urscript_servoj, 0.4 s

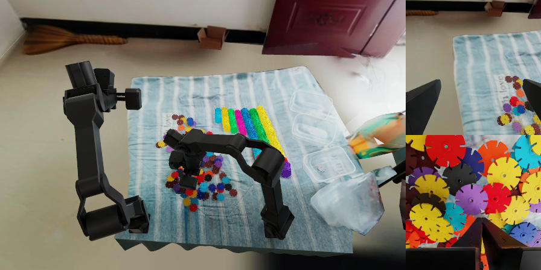R joints 55 111 71 -47 2 -24, 205 56 12, 6 1 -100, 98 -19 6, 0. L joints 19 68 74 -46 16 13, 333 296 300, 78 -2 -63, -2 -100 1, 86. Camera -184 8 862, 55 2 -83, 3 -100 0
servoj([0.9678, 1.9386, 1.2387, -0.8243, 0.0371, -0.4154]) # right
rq_move(255) # right
servoj([0.3310, 1.1885, 1.2883, -0.8113, 0.2783, 0.2267]) # left
rq_move(0) # left

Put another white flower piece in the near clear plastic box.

servoj([0.9453, 1.9580, 1.2579, -0.8585, -0.0135, -0.4402]) # right
